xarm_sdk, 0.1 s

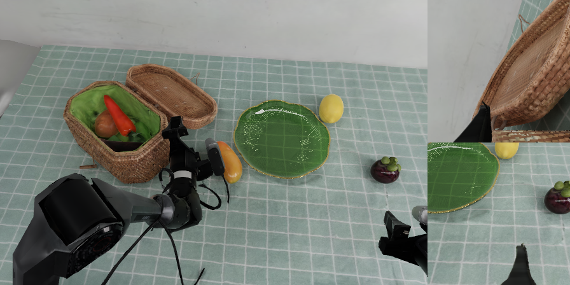R 228 -300 202, 83 4 -56, 5 -100 0, 56. L 442 122 87, 96 16 -22, -17 -24 -95, 98. Camera -14 3 739, 56 6 -82, 10 -99 0
right.set_servo_cartesian([227.8, -300.3, 202.1, 179.9, -55.9, 3.0])
right.set_gripper_position(478)
left.set_servo_cartesian([442.2, 122.0, 86.7, -102.8, -12.0, -78.0])
left.set_gripper_position(841)

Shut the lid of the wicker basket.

right.set_servo_cartesian([220.7, -305.3, 194.2, 180.0, -55.0, 1.9])
right.set_gripper_position(486)
left.set_servo_cartesian([452.1, 123.5, 91.0, -100.5, -11.0, -77.9])
left.set_gripper_position(847)
